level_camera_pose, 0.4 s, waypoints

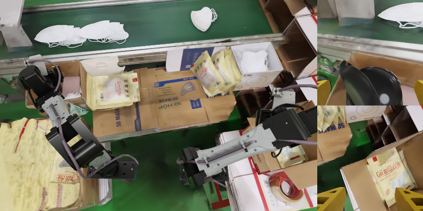R 367 634 241, 30 79 53, 95 -23 -20, 52. L -489 744 483, -50 40 77, 87 19 46, 93. Camera 967, 0 91 41, 100 0 0
R592658310530579553595477480052 L378686371450540577587519546093

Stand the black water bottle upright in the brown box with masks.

L384685360452546574587517546094
